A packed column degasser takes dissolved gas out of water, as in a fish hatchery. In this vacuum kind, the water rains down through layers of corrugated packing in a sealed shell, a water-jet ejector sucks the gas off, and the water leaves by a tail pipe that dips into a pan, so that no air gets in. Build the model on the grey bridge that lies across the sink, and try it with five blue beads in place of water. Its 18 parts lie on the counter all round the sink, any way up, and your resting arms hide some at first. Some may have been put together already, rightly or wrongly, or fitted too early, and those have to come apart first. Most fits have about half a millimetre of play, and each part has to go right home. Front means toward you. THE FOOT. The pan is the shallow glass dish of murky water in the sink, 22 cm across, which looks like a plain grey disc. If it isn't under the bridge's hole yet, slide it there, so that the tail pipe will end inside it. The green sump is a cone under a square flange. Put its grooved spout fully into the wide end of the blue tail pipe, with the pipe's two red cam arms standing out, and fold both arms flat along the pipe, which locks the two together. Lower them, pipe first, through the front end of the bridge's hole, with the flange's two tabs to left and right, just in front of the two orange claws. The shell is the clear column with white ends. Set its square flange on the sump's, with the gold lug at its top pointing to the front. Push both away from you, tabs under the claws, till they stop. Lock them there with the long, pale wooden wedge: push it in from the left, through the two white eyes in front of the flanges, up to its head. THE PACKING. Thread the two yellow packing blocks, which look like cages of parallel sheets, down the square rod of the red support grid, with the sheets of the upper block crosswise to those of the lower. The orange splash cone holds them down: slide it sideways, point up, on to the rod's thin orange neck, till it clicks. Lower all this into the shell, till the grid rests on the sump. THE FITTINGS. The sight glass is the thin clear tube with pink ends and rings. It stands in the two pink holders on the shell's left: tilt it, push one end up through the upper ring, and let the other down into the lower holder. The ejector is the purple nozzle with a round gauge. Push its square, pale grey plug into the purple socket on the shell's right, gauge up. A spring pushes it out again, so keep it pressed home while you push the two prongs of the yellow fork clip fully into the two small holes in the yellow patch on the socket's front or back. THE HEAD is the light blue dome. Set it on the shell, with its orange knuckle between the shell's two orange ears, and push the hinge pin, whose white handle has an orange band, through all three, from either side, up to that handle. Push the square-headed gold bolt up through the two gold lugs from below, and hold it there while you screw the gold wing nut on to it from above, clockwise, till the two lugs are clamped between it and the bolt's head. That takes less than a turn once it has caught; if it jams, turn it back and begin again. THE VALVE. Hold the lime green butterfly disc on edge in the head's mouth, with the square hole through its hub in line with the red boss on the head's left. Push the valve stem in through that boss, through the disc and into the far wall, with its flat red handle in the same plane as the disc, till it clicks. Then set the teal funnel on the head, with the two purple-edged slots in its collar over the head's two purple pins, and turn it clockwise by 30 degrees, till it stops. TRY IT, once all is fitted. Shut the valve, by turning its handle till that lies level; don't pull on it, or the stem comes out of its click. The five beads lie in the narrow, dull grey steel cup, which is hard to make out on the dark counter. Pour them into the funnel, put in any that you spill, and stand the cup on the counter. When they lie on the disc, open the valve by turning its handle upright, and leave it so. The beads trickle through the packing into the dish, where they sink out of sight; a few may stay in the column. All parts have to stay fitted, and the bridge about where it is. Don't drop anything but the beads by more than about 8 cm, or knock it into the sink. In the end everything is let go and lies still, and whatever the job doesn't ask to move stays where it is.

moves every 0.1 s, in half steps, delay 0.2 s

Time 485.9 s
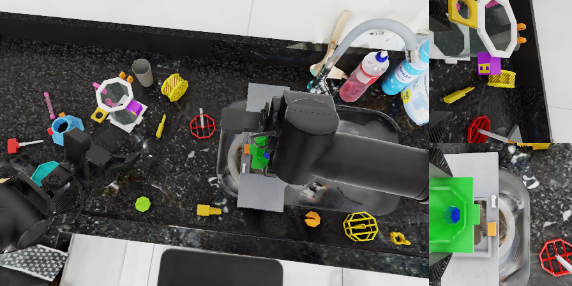C572 R536695309500600501513499599096e594611265 L443702331544550575586500449102e384610231

R500534500 L461510546
R502540496 L452506557
R502528496 L468500544
R502532498 L488498521
R500538500 L501500508
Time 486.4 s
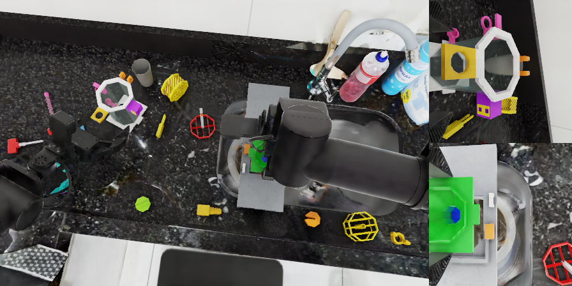C572 R536703309500600500513500599096e593615264 L433704341543550575587500450102e387614233

R502540496 L504500502
R502524496 L504500502
R500518498
R500518500
R500520498
